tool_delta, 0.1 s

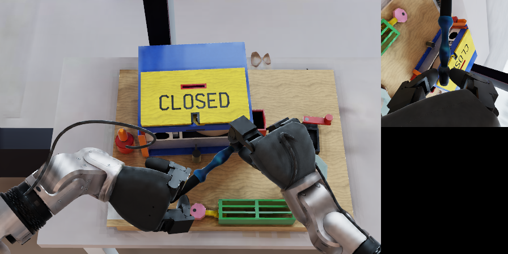R 69 716 330, -52 68 51, -51 -73 45, 17, tips -11 64 126, -11 89 123, -47 34 57. L -27 733 253, 42 83 37, 64 2 -77, 13, tips 23 67 118, 26 87 123, 51 33 44. Camera 892, -1 89 45, 100 1 0

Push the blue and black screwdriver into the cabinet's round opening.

R500500500500500500483t500500500i500501500 L500500500500500500487m500500500
